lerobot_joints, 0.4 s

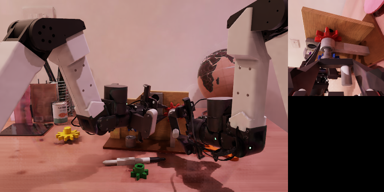R joints 27 114 23 83 -3 77, 367 -94 95, 84 52 -16, -3 -25 -97, 62. L joints -36 128 60 64 16 98, 430 -64 117, 61 -79 -9, -2 -13 99, 27. Camera -338 -16 350, 97 1 -23, 2 -100 0
{"right_j1.pos": 27.5, "right_j2.pos": 113.6, "right_j3.pos": 23.2, "right_j4.pos": 82.6, "right_j5.pos": -3.2, "right_j6.pos": 76.6, "right_grip.pos": 71, "left_j1.pos": -36.0, "left_j2.pos": 128.4, "left_j3.pos": 60.0, "left_j4.pos": 64.4, "left_j5.pos": 16.1, "left_j6.pos": 98.3, "left_grip.pos": 31}

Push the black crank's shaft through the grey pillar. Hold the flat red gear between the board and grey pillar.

{"right_j1.pos": 27.5, "right_j2.pos": 113.8, "right_j3.pos": 23.4, "right_j4.pos": 82.7, "right_j5.pos": -3.2, "right_j6.pos": 76.8, "right_grip.pos": 25, "left_j1.pos": -36.2, "left_j2.pos": 128.1, "left_j3.pos": 59.9, "left_j4.pos": 63.9, "left_j5.pos": 15.4, "left_j6.pos": 98.5, "left_grip.pos": 46}
